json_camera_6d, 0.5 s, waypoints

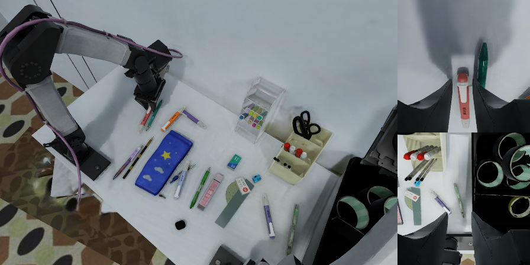R 320 54 429, 29 8 95, 82 49 -29, 30. L -174 -93 858, 6 34 94, 94 29 -16, 25. Camera 717, 0 -49 -87
{"right": {"position": [0.320, 0.054, 0.429], "rotation": [0.489, -0.869, -0.073, 0.822, 0.487, -0.295], "gripper": 0.030}, "left": {"position": [-0.174, -0.093, 0.858], "rotation": [0.330, -0.894, 0.302, 0.942, 0.293, -0.161], "gripper": 0.025}}

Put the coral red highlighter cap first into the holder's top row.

{"right": {"position": [0.320, 0.053, 0.429], "rotation": [0.489, -0.869, -0.074, 0.822, 0.487, -0.295], "gripper": 0.030}, "left": {"position": [-0.176, -0.099, 0.827], "rotation": [0.346, -0.916, 0.201, 0.926, 0.300, -0.228], "gripper": 0.000}}
